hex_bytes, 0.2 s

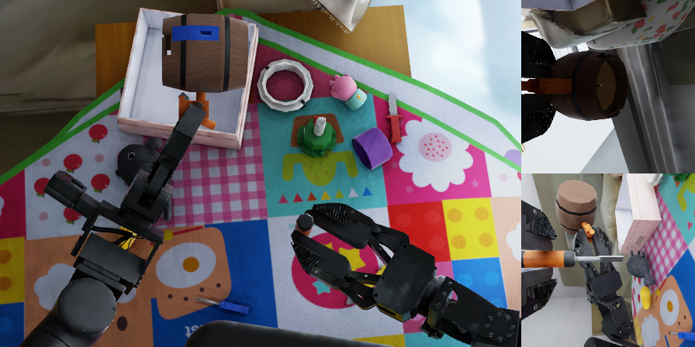R 59 888 140, -82 25 52, -54 -1 -84, 20. L -89 940 311, 50 -29 82, 10 -92 -38, 16. Camera 1115, 0 97 23, 100 0 0

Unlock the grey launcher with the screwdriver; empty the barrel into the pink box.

800800800800800800FFF7BD81D7A67A670797CFFF
